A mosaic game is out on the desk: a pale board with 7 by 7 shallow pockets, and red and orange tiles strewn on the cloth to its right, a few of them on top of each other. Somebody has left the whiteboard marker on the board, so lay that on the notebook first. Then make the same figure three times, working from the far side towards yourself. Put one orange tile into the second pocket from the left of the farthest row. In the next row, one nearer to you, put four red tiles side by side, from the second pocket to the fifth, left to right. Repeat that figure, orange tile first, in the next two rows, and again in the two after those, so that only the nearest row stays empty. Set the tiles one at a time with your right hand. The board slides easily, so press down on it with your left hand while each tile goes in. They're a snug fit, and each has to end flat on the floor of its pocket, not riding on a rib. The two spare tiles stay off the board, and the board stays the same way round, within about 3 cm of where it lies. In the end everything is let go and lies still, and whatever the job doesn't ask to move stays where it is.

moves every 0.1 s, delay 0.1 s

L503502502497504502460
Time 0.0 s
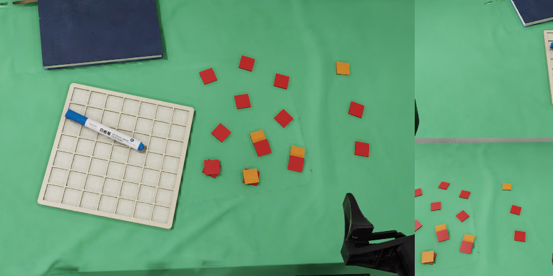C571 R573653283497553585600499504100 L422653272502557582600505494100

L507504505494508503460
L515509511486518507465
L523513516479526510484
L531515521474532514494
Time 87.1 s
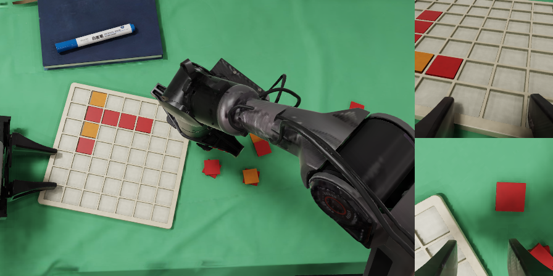C571 R522708322516598513578496437035 L461714305594534507507499400050

R517513504503504500500 L476551501498500524500
R503509502 L476551501498500524500
R499505501 L476551501498499524500
R500503500 L476551501498499524500
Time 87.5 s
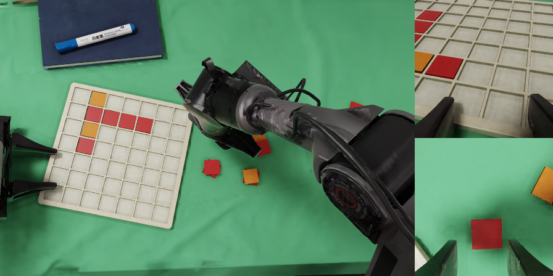C571 R528710324518597516574497433035 L461714305594534507507499400050

R501502499 L476551501498500524500
R500502499 L476551501498500524500
R500502499 L476551501498500524500
L476551501498499524500
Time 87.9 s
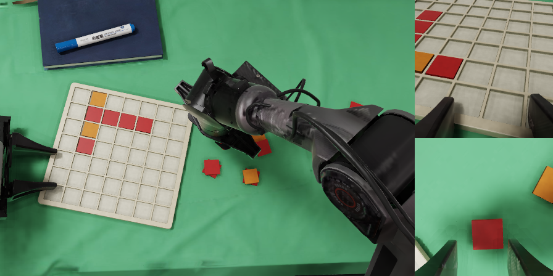C571 R528710324518597516574498433035 L461714305594534507507499400050

L476551501498499524500
L476552501498500524500
L476552501498500524500
L476551501498500524500
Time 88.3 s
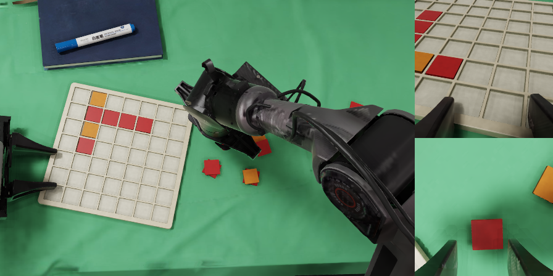C571 R528711324517597516574498433035 L461714305594534507507499400050

R500508497 L476551501498500524500
R500516495500499500500 L476551501498499524500
R500518495 L476551501498499524500
R499515497 L476551501498500524500
R498508498 L476551501498500524500
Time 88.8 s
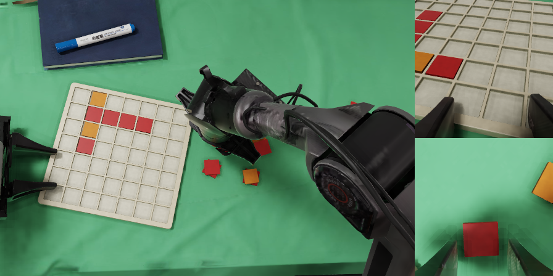C571 R529715323518597516574497433035 L461714305594534507507499400050

R499504497 L476551501498500524500
R500502496 L476551501498500524500
R501502495 L476551501498499524500
R501502495500499500485 L476551501498499524500
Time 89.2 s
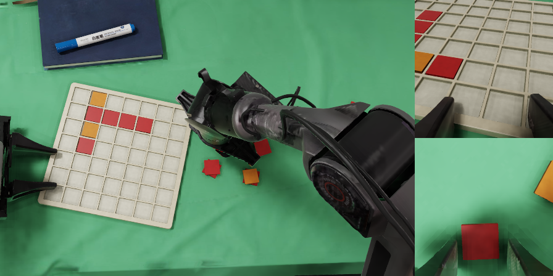C571 R529716323517597517574498433035 L461714305594534507507499400050

R500502496500499500485 L476551501498500524500
R501502495499499500493 L476551501498500524500
R501502495 L476552501498499524500
R501502496 L476552501498500524500
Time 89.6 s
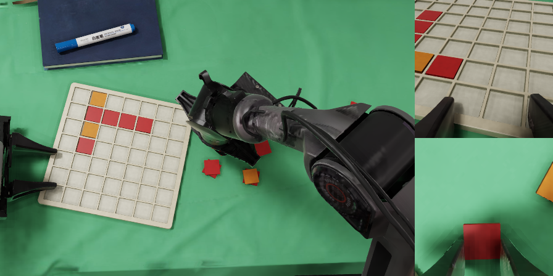C571 R529716323516597518575500434024 L461714305594534507507499400050

R501502496 L476552501498500524500
R501502496499501499506 L476552501498500524500
R501502496 L476551501498500524500
R501502496 L476551501498499524500
R501502497 L476551501498499524500
R501502497 L476551501498500524500
R501502497 L476551501498500524500
R500502497 L476551501498499524500
R500502497 L476551501498499524500
R500494498 L476550501498500524500
R500487498 L476550501498500524500
R490481497498498500490 L476550501498499524500
R478475497499496502490 L476550501498499524500
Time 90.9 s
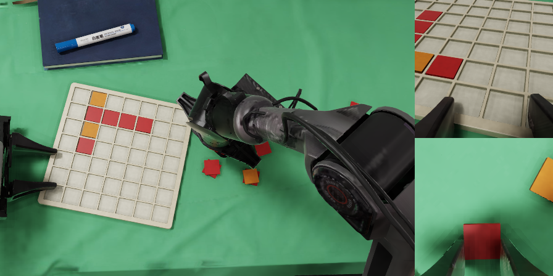C571 R529716321518597516575498433024 L461714305594534507507499400050

R455474497499490506504 L476550501498500524500
R437474496498485509500 L476551501498500524500
R425479494497478512500 L476551501498499524500
R421484491495475513500 L476551501498499524500
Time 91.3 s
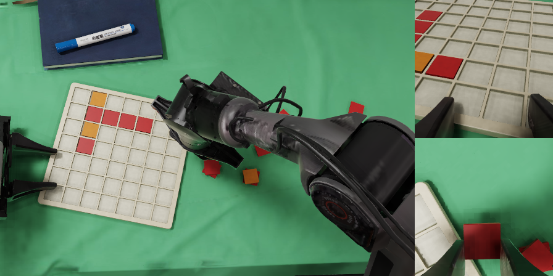C571 R513709317509599514584500445024 L461714305594534507507499400050

R421491489494474513500 L476551501498500524500
R422493489494474513500 L476551501498500524500
R430496490496478511500 L476551501498499524500
R437497492497483509500 L476551501498499524500
